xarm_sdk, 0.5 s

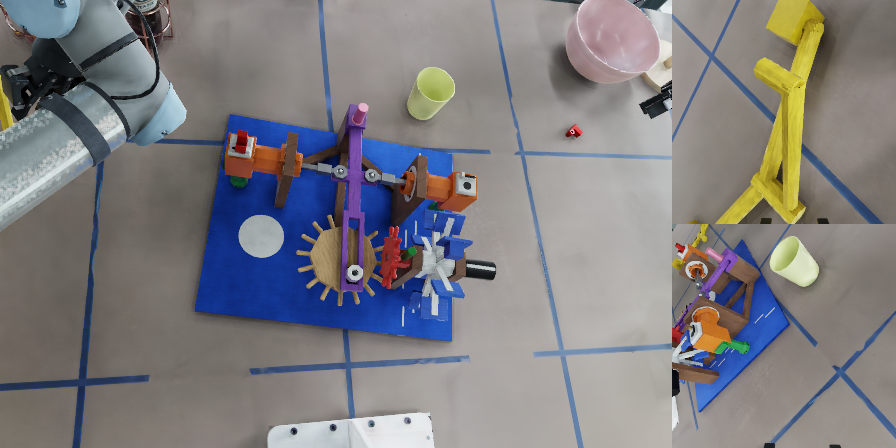R 586 -530 201, -23 67 -71, 60 -47 -64, 40. L 600 471 97, -27 54 -80, 51 -62 -60, 34. Camera 152 199 850, 32 -22 -92, -8 -98 20
right.set_servo_cartesian([586.1, -530.3, 201.5, -137.6, -17.3, 37.0])
right.set_gripper_position(386)
left.set_servo_cartesian([599.6, 470.9, 96.9, -143.2, -6.2, 34.9])
left.set_gripper_position(329)

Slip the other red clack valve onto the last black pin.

right.set_servo_cartesian([625.4, -564.2, 98.9, -178.1, -15.2, 43.6])
right.set_gripper_position(387)
left.set_servo_cartesian([599.6, 471.0, 96.9, -143.2, -6.2, 34.9])
